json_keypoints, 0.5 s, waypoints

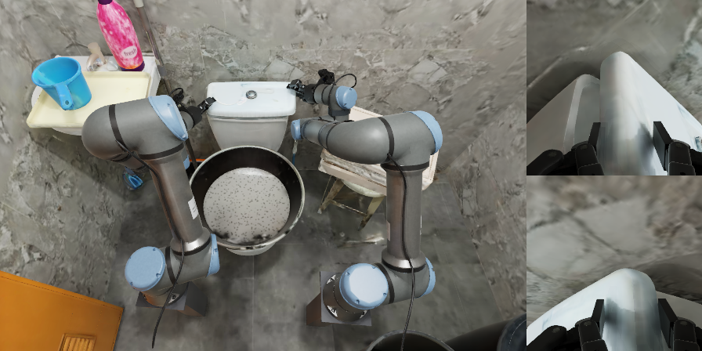R 801 -96 766, 62 60 -50, 0 -64 -77, 49. L 698 249 761, 88 -34 -34, 5 -64 76, 47. Camera -179 -32 1666, 51 3 -86, 7 -100 1
{"right": {"points": [725.7, -168.0, 826.5, 800.6, -74.1, 792.5, 800.4, -118.2, 739.8]}, "left": {"points": [592.9, 289.7, 801.8, 699.9, 227.6, 786.5, 696.5, 270.8, 735.1]}}

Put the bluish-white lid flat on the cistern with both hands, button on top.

{"right": {"points": [730.6, -150.6, 812.6, 804.9, -68.5, 763.9, 804.8, -88.9, 739.7]}, "left": {"points": [596.8, 303.4, 791.0, 702.4, 252.9, 760.7, 700.9, 271.5, 738.5]}}
